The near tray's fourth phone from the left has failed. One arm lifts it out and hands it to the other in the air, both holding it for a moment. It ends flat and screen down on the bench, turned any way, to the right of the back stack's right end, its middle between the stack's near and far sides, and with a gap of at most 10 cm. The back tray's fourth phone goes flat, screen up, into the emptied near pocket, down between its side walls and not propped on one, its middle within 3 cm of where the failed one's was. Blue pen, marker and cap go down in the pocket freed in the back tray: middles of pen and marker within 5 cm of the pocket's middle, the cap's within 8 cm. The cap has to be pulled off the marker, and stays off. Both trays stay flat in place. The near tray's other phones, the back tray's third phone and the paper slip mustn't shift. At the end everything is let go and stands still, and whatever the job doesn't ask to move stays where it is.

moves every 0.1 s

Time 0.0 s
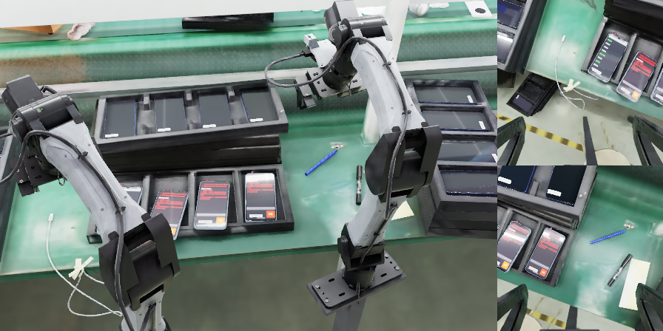C544 R535672482479589541590501544098 L410671423478588543589500545098

L507504504500501500500
L514507509500502500500
L529514519500504500500
L540517525501505502500
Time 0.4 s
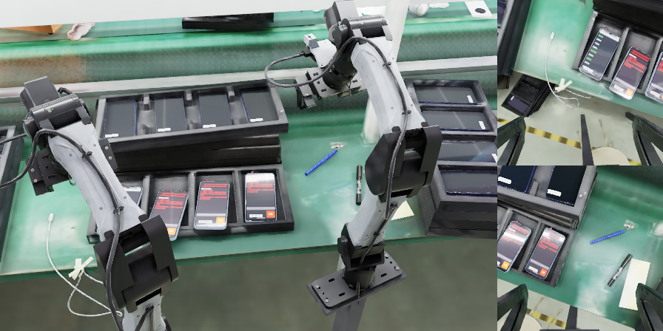C544 R535672482479589541590501544098 L417676428483589543592499539098

L549521528501505501495
L550523529500504501495
L549524530500503501500
L549525532500502501500
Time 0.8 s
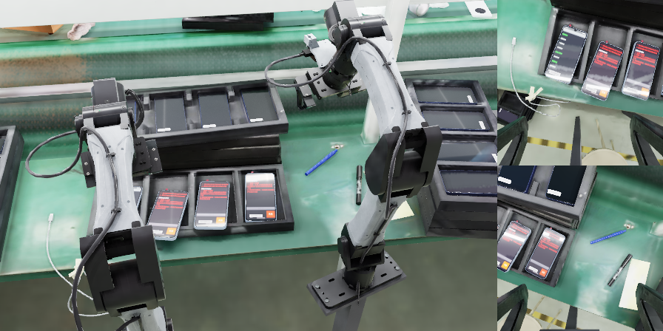C544 R535672482479589541590501544098 L437684439488589544596499527094

L548528533499502501500
L548531534499502501500
L549531534499503501500
L549530533499503501500
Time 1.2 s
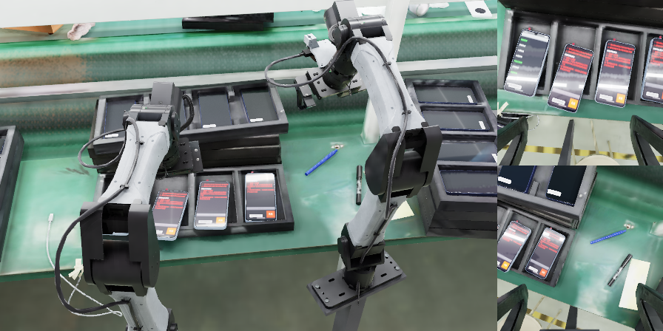C544 R535672482479589541590501544098 L455695450492590544598499519094

L550530534499504501495
L550529535500504502495
L551527536500505501500
L552522539502506501500
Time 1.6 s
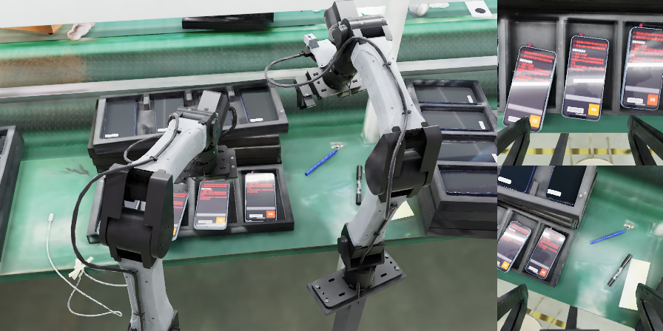C544 R535672482479589541590501544098 L474709460495592539600501510089

L554516543504506500500
L555515544505507500500
L550519541504506499500
L545523537504505499500
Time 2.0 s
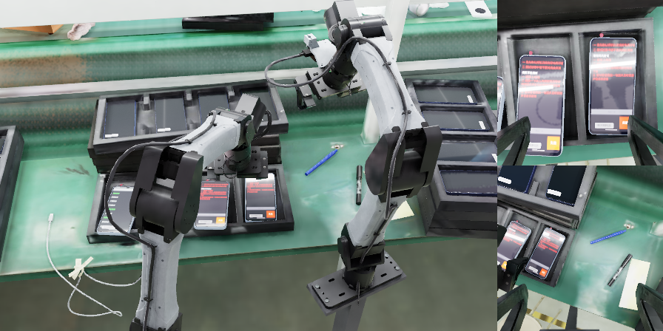C544 R535672482479589541590501544098 L491719471499592539600501501089

L534527529504502500500
L528530523504501500500
L519522517504500500500
L512515514504499500500
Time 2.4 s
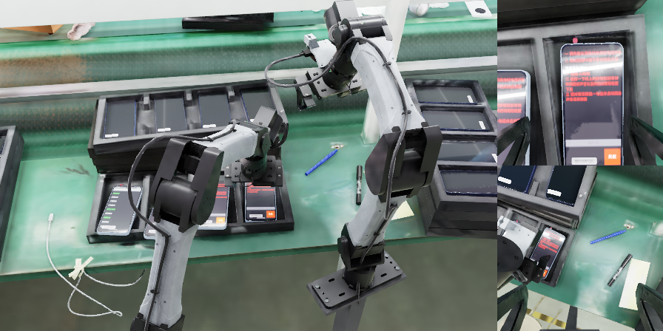C544 R535672482479589541590501544098 L499731477500592539600500499089

L507505510504499500500
L504501507503499501500
L502500505
L503500505
L503500505
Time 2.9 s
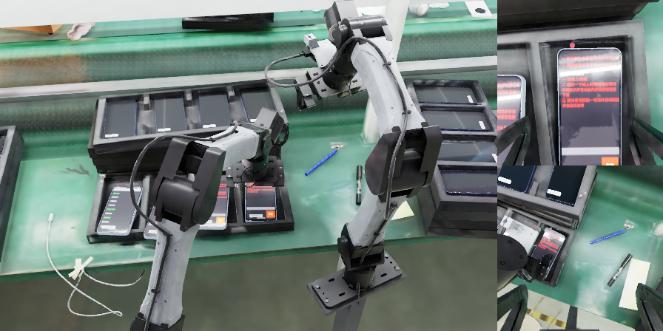C544 R535672482479589541590501544098 L500732478500591540600500499089

L503500505
L503498505
L502496505
L502495505
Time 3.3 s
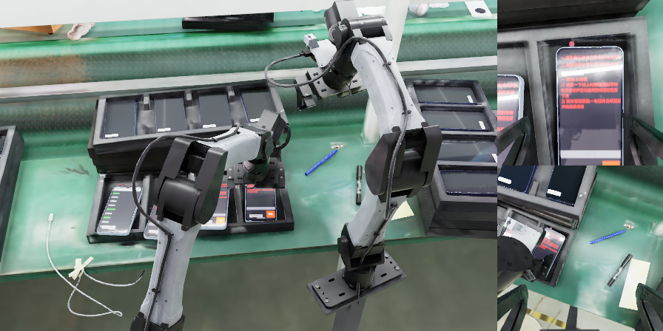C544 R535672482479589541590501544098 L500733478499591541600502500089

L502495504
L502496503
L501498501
hold
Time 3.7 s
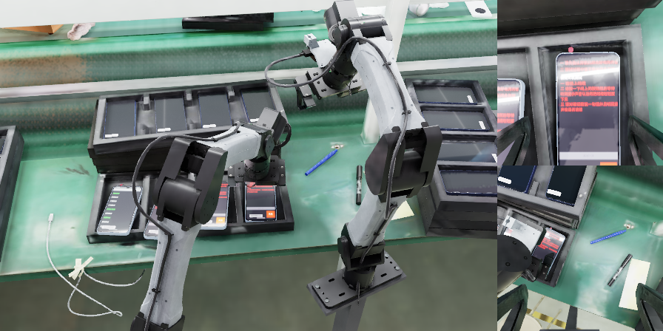C544 R535672482479589541590501544098 L500732479499591542600501500089

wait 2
L501503500
L503506500
L505514500
L506520499
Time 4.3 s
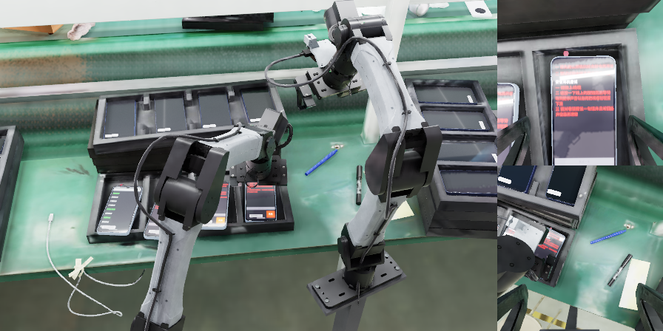C544 R535672482479589541590501544098 L502733480500590544600500499089

L504523498
L501523496
L498521494
L496521492497500502500
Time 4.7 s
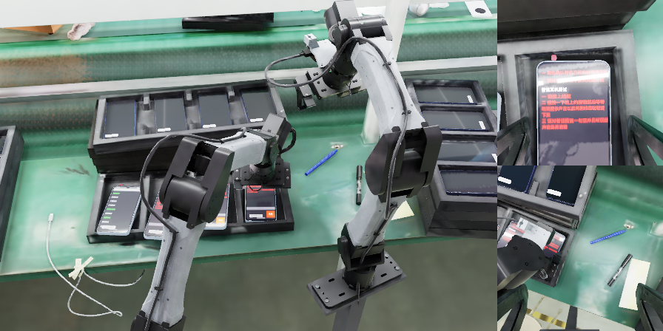C544 R535672482479589541590501544098 L504736482501589545600499499089

L494521490496500502500
L494520489495500502500
L494518489495500502500
L494515489496500502500
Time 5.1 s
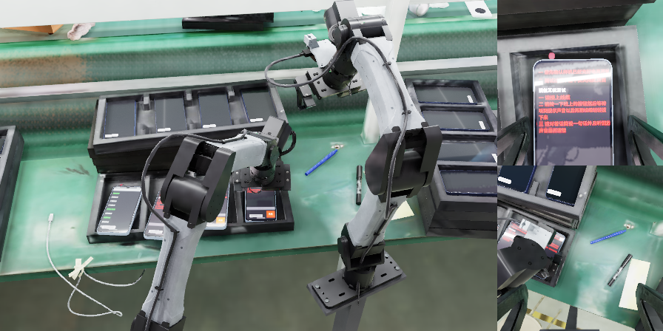C544 R535672482479589541590501544098 L504738482501589545600499499089

L494514490496500502500
L494514489496500502500
L494513490496500502500
L495511491497500502500
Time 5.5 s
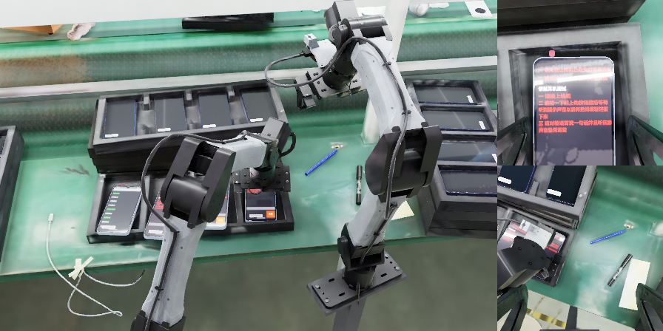C544 R535672482479589541590501544098 L504739481501589545600499500089

L495511491497500502500
L495511491496500502500
L495511491496500502500
L495511492496500502500
L495507491496500502500
L495504491496500502500
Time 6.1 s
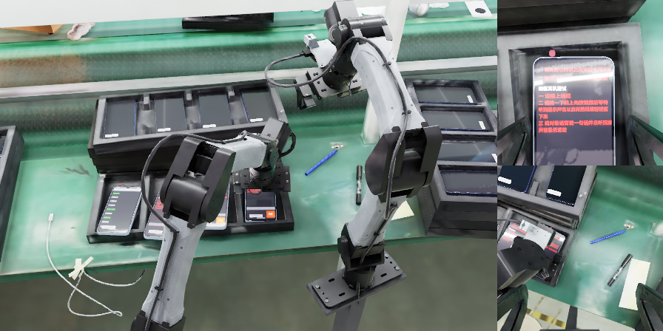C544 R535672482479589541590501544098 L504739481501590544600499500089

L494500491496500502495
L495494493498500501495
L497493495
L497492497
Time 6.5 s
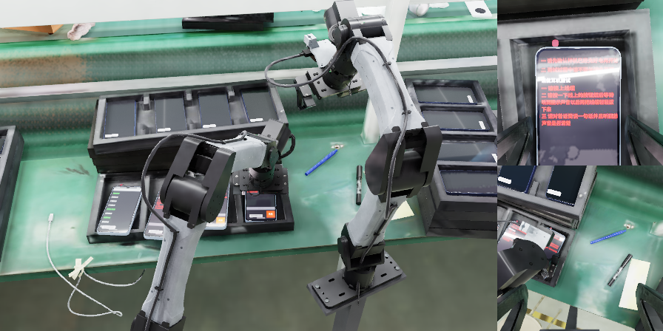C544 R535672482479589541590501544098 L503740480499591542600501500085

L497494497
L498497497
L498500497
L498503497
L498504498
L498504498
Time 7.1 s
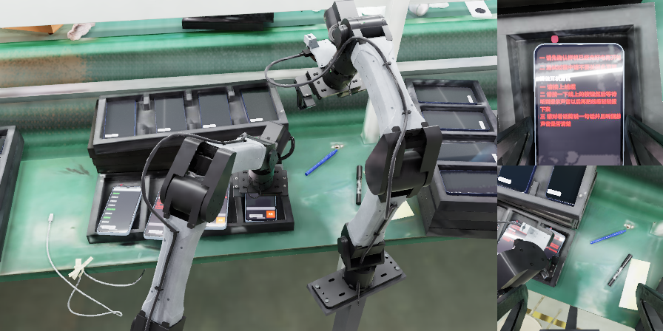C544 R535672482479589541590501544098 L503741479500591542600500500085

L498502498
L498501498
L498501498
L498501498
L498501498
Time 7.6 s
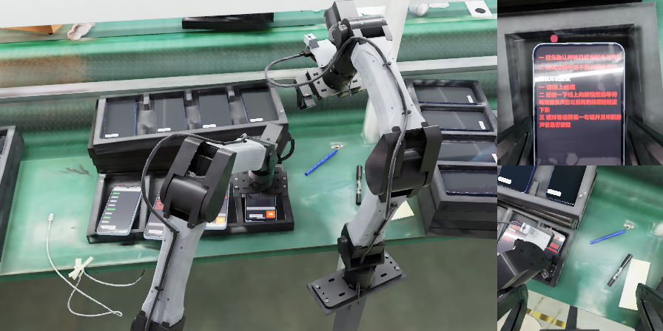C544 R535672482479589541590501544098 L503742479500591542600500500085

L498500498
L498500498
L498500498
L498500498
L498500498
L499500498499501500465
L499500498499501500465
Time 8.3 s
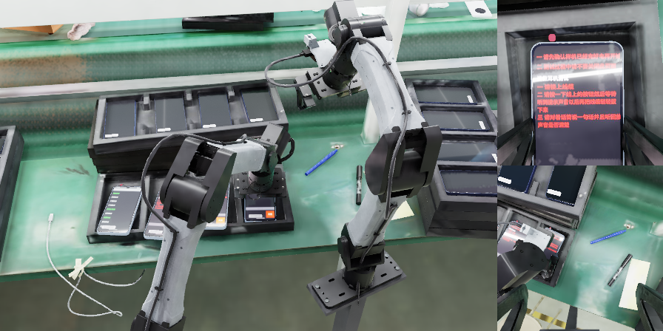C544 R535672482479589541590501544098 L503742479499590543600501500077

L501499499499501500473
L501499499499501500473
L502499500500501500474
L502499500
hold
L501498502
L501498503
L501496505
L502494508
L502489509
L503485512
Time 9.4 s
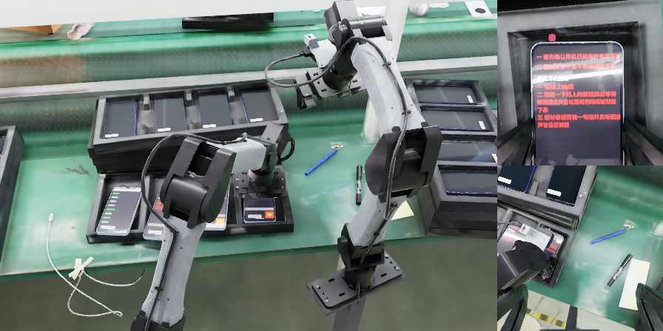C544 R535672482479589541590501544098 L502741478498592540600502499077

L504476514
L504468516504500498490
L504457513505499494490
L504447511506498491490
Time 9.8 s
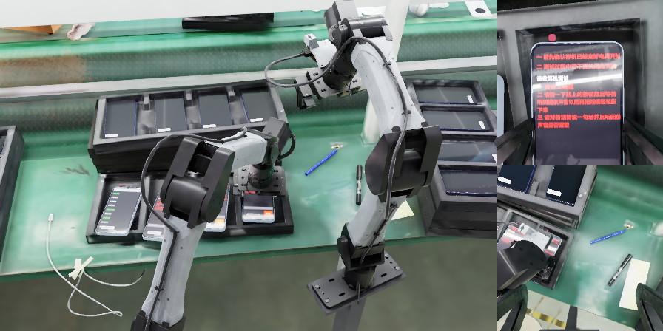C544 R535672482479589541590501544098 L501739475497594534600504498077

L503434503507495486490
L503419499509493480490
R499501501 L500415497509490474490
R499501503 L495424492506488471490
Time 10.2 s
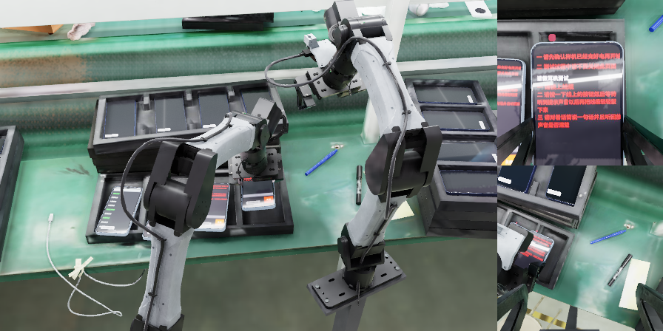C544 R535672482479589541590501544098 L501723472508593535600491501077

R495507513501503500486 L484443492501487468490
R491512522502505500486 L478456493497486465490
R486522533502509501482 L475461497496486461490
R484528539501511500489 L476458499497487458490
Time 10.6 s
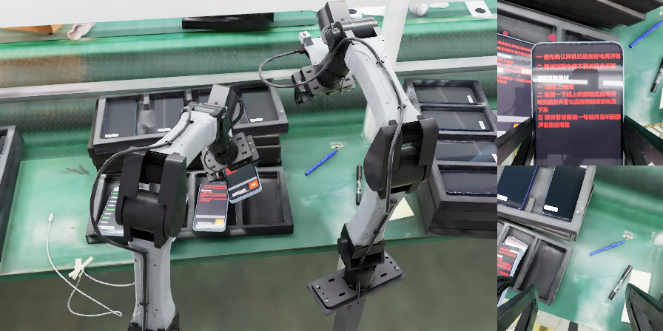C544 R531675491479586546591501540077 L489711468532588534589459521077

R483531543501513500484 L478454501499488456490
R484532544501515500489 L479451501499489456490
R484532544502515500484 L480450499499490455490
R485531544502516500489 L480449499499490455490
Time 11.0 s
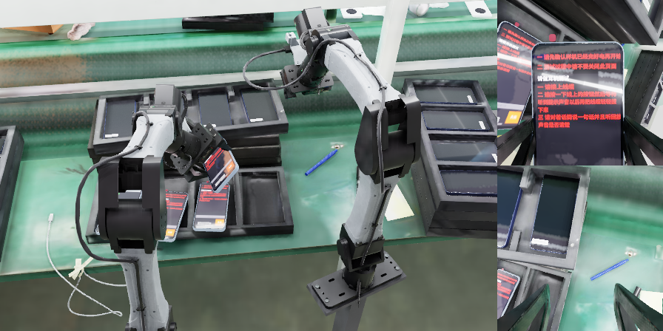C544 R525685507483584552596501530056 L477703469558572538561431538077

R485531542502515500492 L479448498499490455490
R485530542502514499500 L478446497500491455490
R487526539501511499500 L478446496500491456490
R488521537502509499500 L478446494499492456490
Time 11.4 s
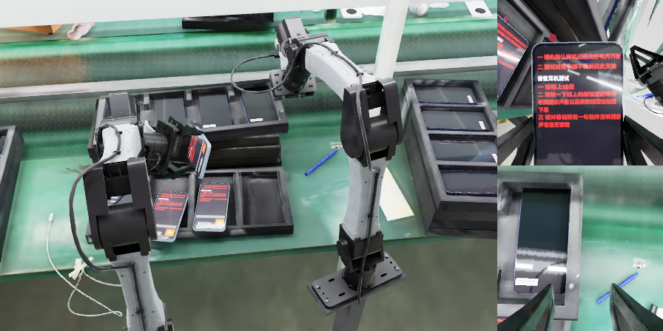C544 R520696519490585552598500520051 L467695470573550547528416546077

R488510537504506500500 L484451492498495463490
R487504535504504501500 L490457491497498468490
R489501528504502501500 L498465492499501478490
R491500521504502501500 L501472492500502485490
